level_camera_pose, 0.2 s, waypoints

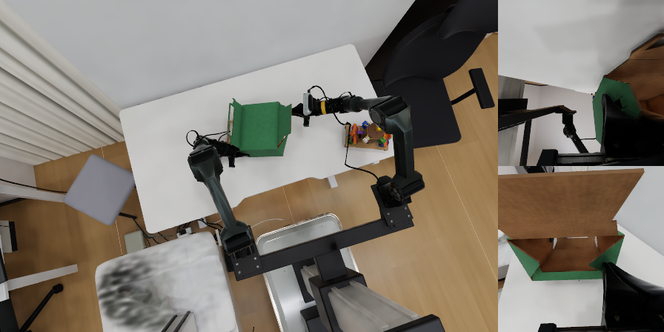R 183 1114 472, -88 47 3, 5 2 100, 0. L -8 1206 308, 82 57 -5, 6 1 100, 3. Camera 1255, 0 98 21, 100 0 0
R546779368412547503505502600000 L498802327582557495506501600003

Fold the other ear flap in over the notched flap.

R538781366412547503504501600000 L498802327582557495506501600000
